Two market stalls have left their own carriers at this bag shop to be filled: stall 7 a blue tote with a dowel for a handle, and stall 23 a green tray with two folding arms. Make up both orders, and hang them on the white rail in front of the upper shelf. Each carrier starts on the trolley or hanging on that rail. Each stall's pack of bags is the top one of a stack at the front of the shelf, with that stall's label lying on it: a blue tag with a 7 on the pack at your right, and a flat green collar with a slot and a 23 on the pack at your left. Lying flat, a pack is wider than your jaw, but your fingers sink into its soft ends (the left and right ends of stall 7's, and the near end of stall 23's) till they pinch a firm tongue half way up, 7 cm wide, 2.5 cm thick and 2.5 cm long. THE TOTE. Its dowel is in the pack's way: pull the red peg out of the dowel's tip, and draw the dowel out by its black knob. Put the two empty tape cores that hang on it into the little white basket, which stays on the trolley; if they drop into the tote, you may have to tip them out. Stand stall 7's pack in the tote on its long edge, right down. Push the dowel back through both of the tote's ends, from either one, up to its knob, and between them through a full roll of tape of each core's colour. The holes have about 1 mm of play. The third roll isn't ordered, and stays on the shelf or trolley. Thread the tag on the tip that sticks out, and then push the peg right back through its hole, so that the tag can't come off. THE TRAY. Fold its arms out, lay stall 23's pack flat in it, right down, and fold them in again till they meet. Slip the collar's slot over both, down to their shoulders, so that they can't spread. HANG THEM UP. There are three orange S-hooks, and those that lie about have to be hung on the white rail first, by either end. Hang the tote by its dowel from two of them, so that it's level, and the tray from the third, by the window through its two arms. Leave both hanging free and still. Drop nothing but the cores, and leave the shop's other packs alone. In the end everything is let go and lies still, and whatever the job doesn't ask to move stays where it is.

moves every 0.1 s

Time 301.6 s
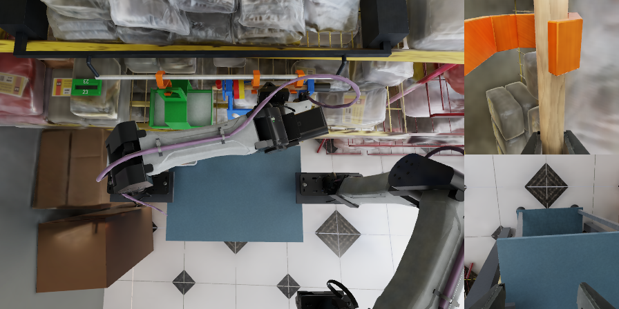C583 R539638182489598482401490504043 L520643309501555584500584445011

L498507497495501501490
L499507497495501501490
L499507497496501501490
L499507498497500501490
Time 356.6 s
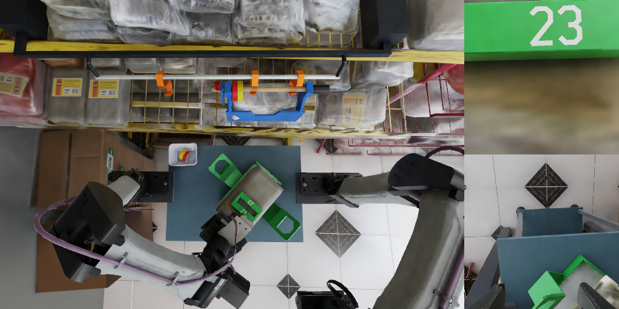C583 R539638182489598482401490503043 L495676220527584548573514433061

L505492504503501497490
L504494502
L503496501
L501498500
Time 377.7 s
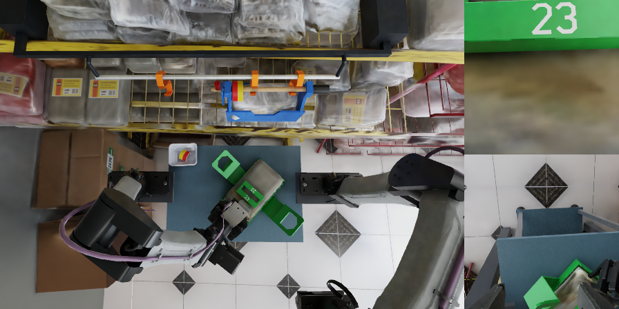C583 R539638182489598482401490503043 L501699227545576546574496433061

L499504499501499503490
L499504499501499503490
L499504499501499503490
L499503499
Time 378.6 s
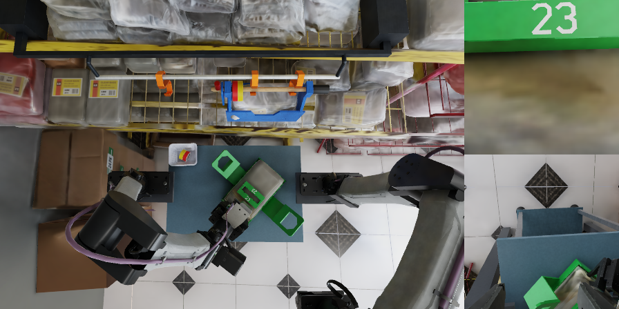C583 R539638182489598482401490503043 L502700226543576548574500433061

L498502500
L498502500
L498502500
L498502500
L498502500
L498502500
L498502500499499500522
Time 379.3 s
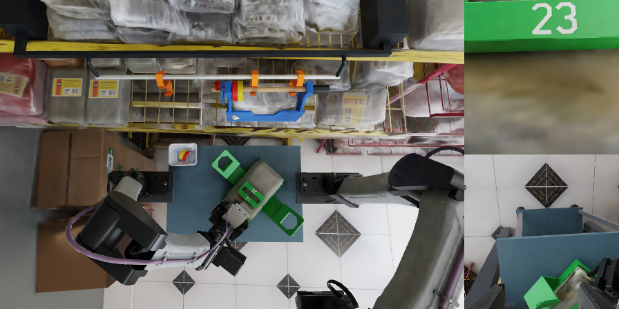C583 R539638182489598482401490503043 L502700226543576548574500433062

L498502500499499500522
L499502500499499501519
hold
L499501499
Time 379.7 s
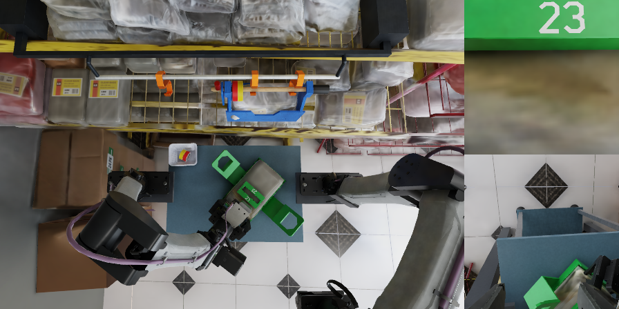C583 R539638182489598482401490503043 L502700227543576549576499435081

L499501498
L499501498
L499501499
hold
hold
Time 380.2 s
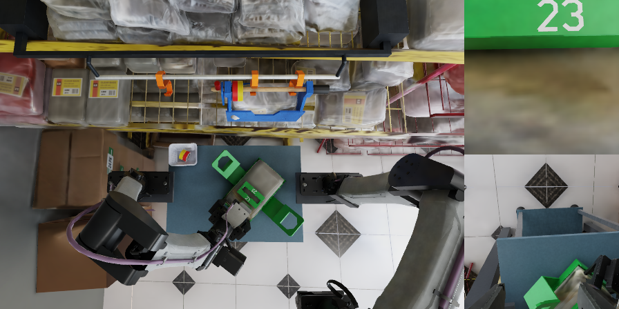C583 R539638182489598482401490503043 L501700226543576548575500434081

hold
hold
L498490499
L497478500500500501500
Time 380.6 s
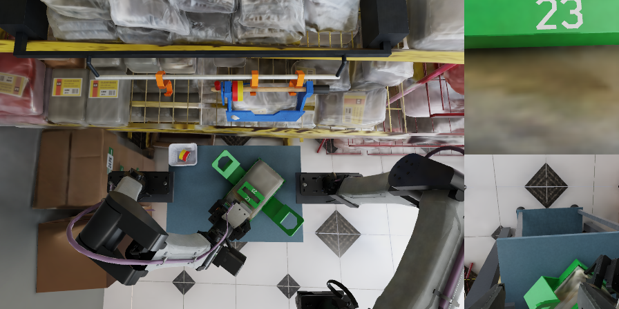C583 R539638182489598482401490503043 L501700226542577548575501434081

L498465500
L501453500500501499500
L505455501502506501500
L506463503504512505500
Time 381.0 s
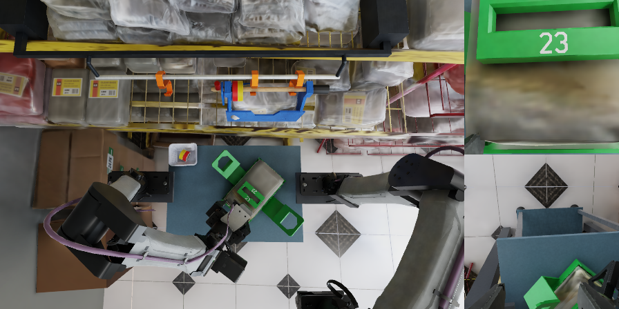C583 R539638182489598482401490503043 L500690225539580545573503431081

L506474507507526517500
L507479511508538527500
L512476514504548530500
L514473513500555531500
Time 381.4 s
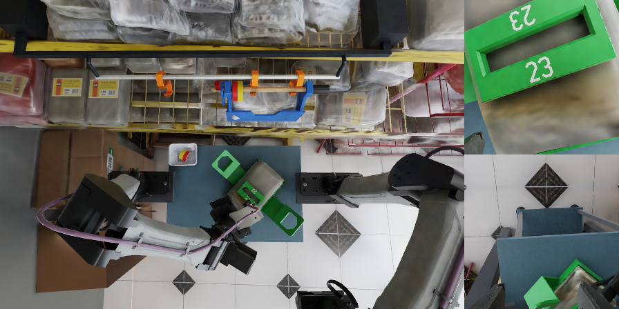C583 R539638182489598482401490503043 L501687229529589537544522413081

L514471512495561527500
L514471510492566524500
L513472510490568517500
L513471509488570512500
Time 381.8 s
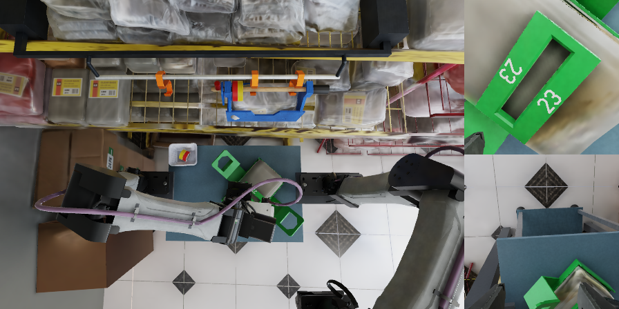C583 R539638182489598482401490503043 L504681235516598513485516402081

L513471509487561504500
L514470509486551498500
L513474507488539495500
L511478504490530494500
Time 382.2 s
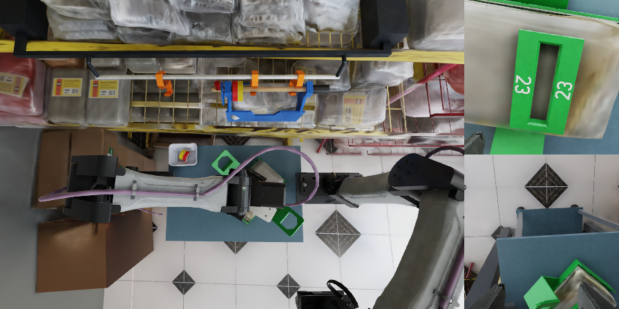C583 R539638182489598482401490503043 L506676239512599492444500417081

L510483500495520494500
L508488499498512494500
L508490499500507494500
L509491501500504494500
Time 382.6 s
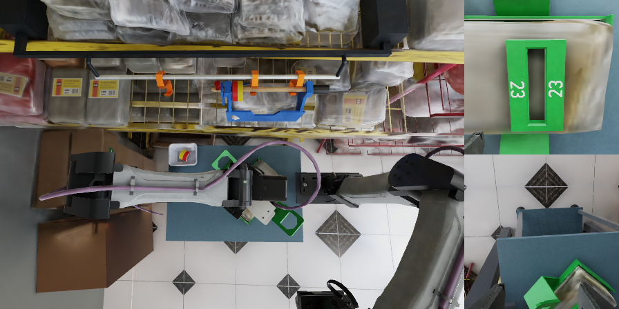C583 R539638182489598482401490503043 L506674238511598486435497424081

L509491502501502494500
L509492503501501494500
L509492503501501495500
L509492503501500495500
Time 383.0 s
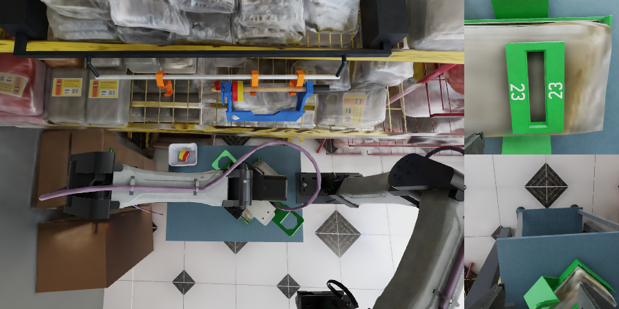C583 R539638182489598482401490503043 L507674238512598486433497426081

L508492503501500495500
L505494502501500497500
L502496502
L501499502
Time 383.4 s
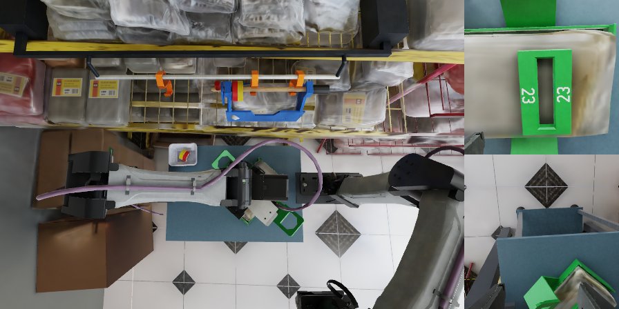C583 R539638182489598482401490503043 L509672239515598486433500426081

hold
hold
hold
hold
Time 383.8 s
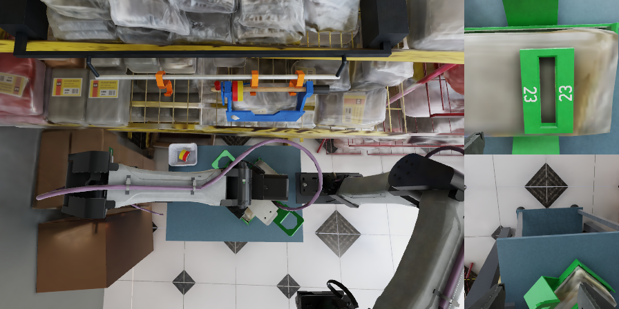C583 R539638182489598482401490503043 L509672239516598486433500426081

hold
L502510499500499500485
L504520499500499499485
L505529499500499500491
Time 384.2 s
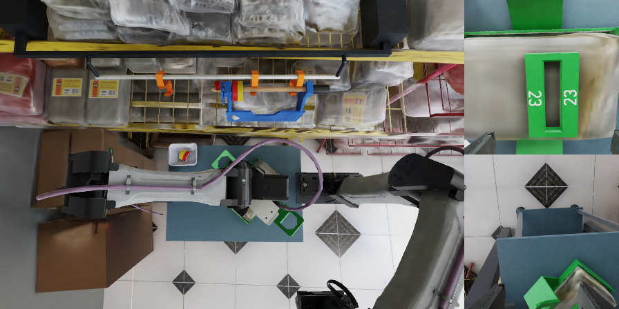C583 R539638182489598482401490503043 L510673239518597486433502426067

L502539498
L501539497500499503500
L499535497
L499529496
